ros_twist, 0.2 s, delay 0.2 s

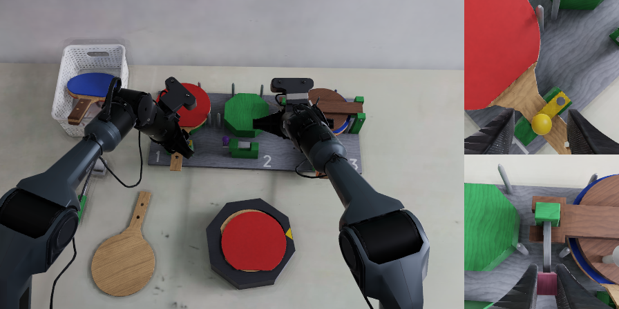R 527 -150 95, 56 5 -83, 5 -100 -2, 14. L 486 94 83, 27 -24 -93, -70 -71 -2, 45. Camera -2 -50 946, 46 2 -89, 4 -100 0

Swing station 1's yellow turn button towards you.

right_twist: {linear: {x: 0.022, y: 0.001, z: 0.003}, angular: {x: -0.03, y: 0.09, z: -0.02}}
right_gripper: {position: 0.000}
left_twist: {linear: {x: 0.000, y: 0.000, z: 0.000}, angular: {x: 0.00, y: 0.00, z: 0.00}}
left_gripper: {position: 0.046}
